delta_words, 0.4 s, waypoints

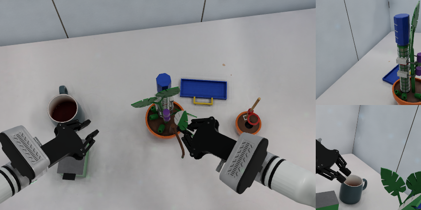R 52 802 253, -73 44 53, 49 -22 85, 6. L -153 856 266, 61 48 63, 64 16 -75, 23. Camera 1030, 0 94 35, 100 0 0

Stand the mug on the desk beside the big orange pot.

R right 61 down 8 away 25 tipaway 3 cw 25 tipleft 8 close 6 L left 55 down 23 away 23 tipnear 5 ccw 26 open 1
